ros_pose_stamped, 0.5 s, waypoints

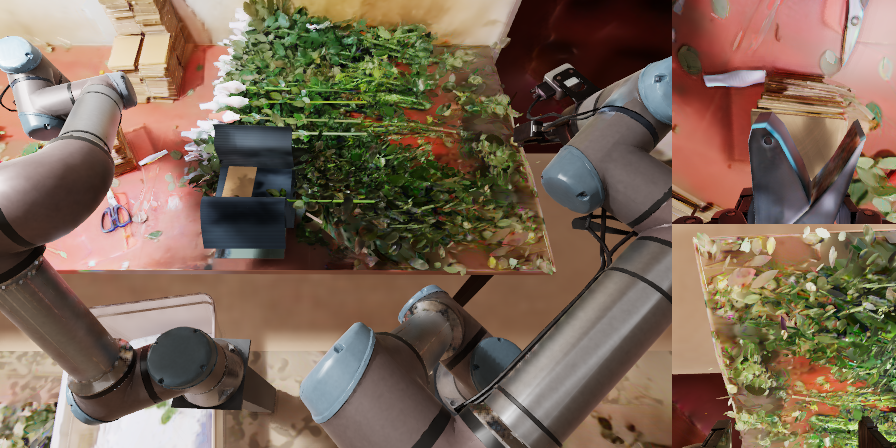R 378 -365 1214, 50 -1 -87, 1 100 -1, 88. L 611 708 979, 33 16 -93, -57 82 -6, 57. Camera -127 3 1795, 47 2 -88, 4 -100 0
right_pose: {position: {x: 0.3776, y: -0.3655, z: 1.2142}, orientation: {x: 0.001, y: 0.966, z: -0.007, w: 0.258}}
right_gripper: {position: 0.0876}
left_pose: {position: {x: 0.6111, y: 0.7079, z: 0.9788}, orientation: {x: -0.300, y: 0.935, z: 0.026, w: 0.187}}
left_gripper: {position: 0.0575}

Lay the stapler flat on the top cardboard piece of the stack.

left_pose: {position: {x: 0.6183, y: 0.7156, z: 0.9537}, orientation: {x: -0.306, y: 0.932, z: 0.026, w: 0.192}}
left_gripper: {position: 0.0167}
